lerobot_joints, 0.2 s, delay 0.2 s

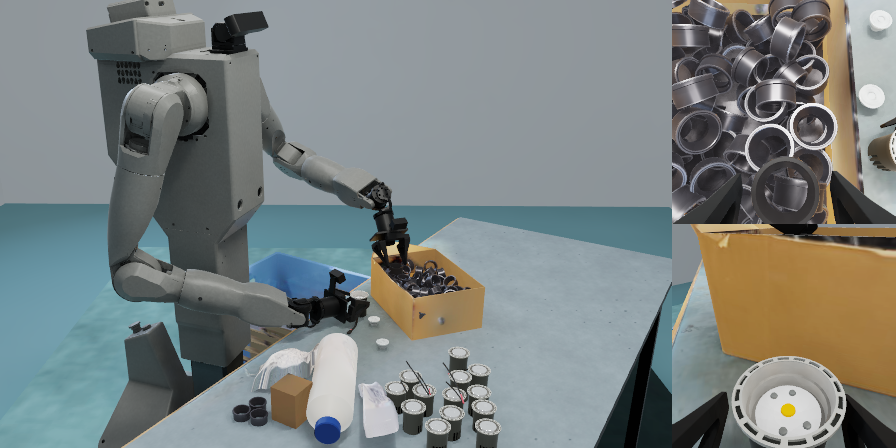R joints 14 -9 27 89 2 12 29, 417 103 43, 55 83 -11, 84 -55 -1, 68. L joints -2 48 -22 -109 22 41 29, 497 208 133, 41 -50 -76, -77 -64 1, 56. Camera 952 -1598 929, -31 89 -34, 94 33 0
{"right_j1.pos": 13.8, "right_j2.pos": -8.7, "right_j3.pos": 26.7, "right_j4.pos": 88.6, "right_j5.pos": 1.9, "right_j6.pos": 11.7, "right_j7.pos": 28.7, "right_grip.pos": 75, "left_j1.pos": -1.8, "left_j2.pos": 48.5, "left_j3.pos": -21.8, "left_j4.pos": -109.3, "left_j5.pos": 21.9, "left_j6.pos": 41.5, "left_j7.pos": 28.5, "left_grip.pos": 62}

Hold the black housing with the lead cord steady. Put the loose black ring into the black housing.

{"right_j1.pos": 13.7, "right_j2.pos": -8.6, "right_j3.pos": 26.7, "right_j4.pos": 88.4, "right_j5.pos": 2.0, "right_j6.pos": 12.2, "right_j7.pos": 28.3, "right_grip.pos": 75, "left_j1.pos": -1.5, "left_j2.pos": 49.0, "left_j3.pos": -22.7, "left_j4.pos": -109.4, "left_j5.pos": 23.0, "left_j6.pos": 41.4, "left_j7.pos": 27.1, "left_grip.pos": 62}
